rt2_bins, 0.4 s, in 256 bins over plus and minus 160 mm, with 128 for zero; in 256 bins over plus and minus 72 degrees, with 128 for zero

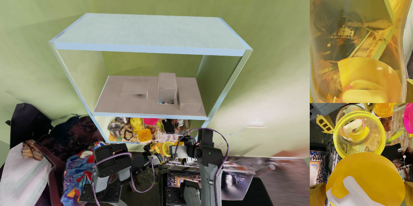R 179 -188 220, 45 37 -81, 85 10 52, 79. L 216 -75 82, 69 -70 -19, -68 -53 -51, 88. Camera -105 -44 886, 67 0 -74, 3 -100 3

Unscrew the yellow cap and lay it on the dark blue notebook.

0 145 114 112 141 125 103 101 128 132 137 118 134 139 83
